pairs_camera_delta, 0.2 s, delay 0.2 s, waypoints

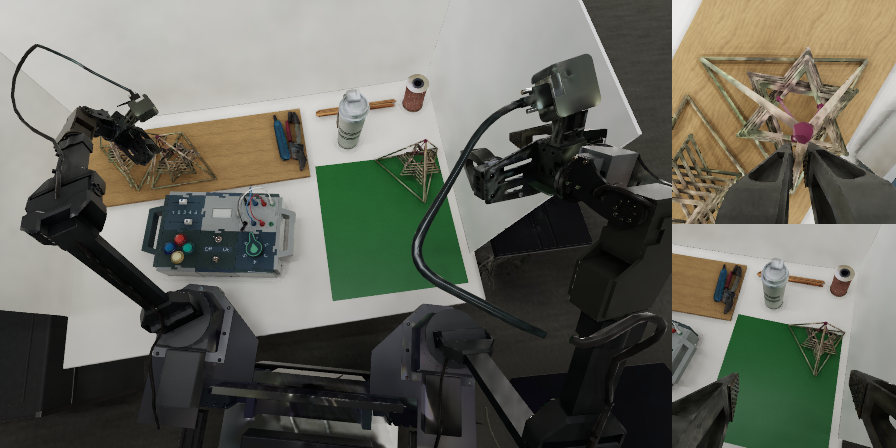R 209 -101 481, -25 -43 87, 94 -32 11, 68. L -478 -198 950, 26 8 96, 62 75 -23, 5. Camera 995, 1 -31 -95

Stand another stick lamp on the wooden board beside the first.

R: position x=+0 y=+1 z=+0 rotation rx=+0.1 ry=-0.2 rz=-0.1 | L: position x=+0 y=+2 z=+2 rotation rx=-0.5 ry=-0.4 rz=-0.5 grip=+23
